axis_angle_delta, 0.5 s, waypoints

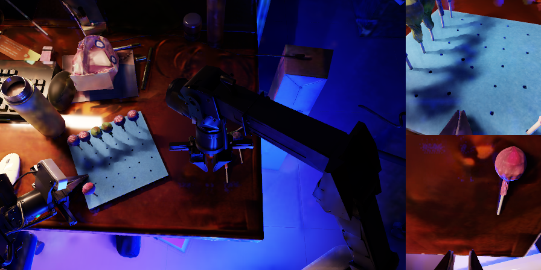R 354 -137 75, -23 12 -97, -49 -87 1, 14. L 498 123 17, 17 -91 -38, -98 -19 0, 0. Camera 158 -3 766, 36 -21 -91, -51 -86 0

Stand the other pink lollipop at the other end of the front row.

right position: -0.2 -2.8 0.1; rotation: 0.08 0.19 0.98 1.0; gripper: 1.5
left position: -0.3 0.1 -0.5; rotation: 0.43 0.89 0.12 1.6
